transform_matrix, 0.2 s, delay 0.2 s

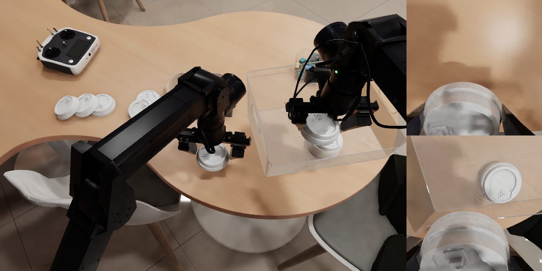R 382 -221 162, 6 1 -100, -4 -100 -1, 82. L 382 11 54, 2 -2 -100, -18 -98 1, 80. Camera 2 2 699, 56 4 -83, 1 -100 -5
right matrix: 0.997 -0.037 0.062 0.382 -0.038 -0.999 0.012 -0.221 0.062 -0.014 -0.998 0.162; gripper: 0.082
left matrix: 0.984 -0.176 0.019 0.382 -0.176 -0.984 -0.018 0.011 0.022 0.014 -1.000 0.054; gripper: 0.080

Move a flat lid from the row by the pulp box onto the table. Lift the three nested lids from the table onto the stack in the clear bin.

right matrix: 0.998 -0.055 0.023 0.410 -0.055 -0.998 0.004 -0.260 0.023 -0.005 -1.000 0.134; gripper: 0.066
left matrix: 0.984 -0.177 0.002 0.379 -0.176 -0.984 -0.008 0.013 0.003 0.008 -1.000 0.050; gripper: 0.066
